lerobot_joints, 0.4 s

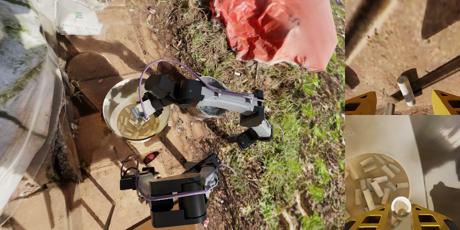R joints 51 147 140 -45 -11 -50, 381 332 361, 24 58 -78, 92 13 37, 14. L joints 67 130 50 -17 -7 6, 82 425 115, -16 -7 -98, 86 -49 -10, 50. Camera 218 422 930, 13 -33 -93, -48 -85 24
{"right_j1.pos": 50.9, "right_j2.pos": 147.4, "right_j3.pos": 139.8, "right_j4.pos": -44.9, "right_j5.pos": -10.6, "right_j6.pos": -50.3, "right_grip.pos": 15, "left_j1.pos": 67.4, "left_j2.pos": 130.4, "left_j3.pos": 49.7, "left_j4.pos": -17.0, "left_j5.pos": -6.8, "left_j6.pos": 6.0, "left_grip.pos": 54}

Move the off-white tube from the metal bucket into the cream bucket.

{"right_j1.pos": 50.2, "right_j2.pos": 149.7, "right_j3.pos": 140.2, "right_j4.pos": -37.4, "right_j5.pos": -17.6, "right_j6.pos": -48.7, "right_grip.pos": 0, "left_j1.pos": 68.3, "left_j2.pos": 130.1, "left_j3.pos": 48.4, "left_j4.pos": -20.9, "left_j5.pos": -6.5, "left_j6.pos": 5.8, "left_grip.pos": 54}
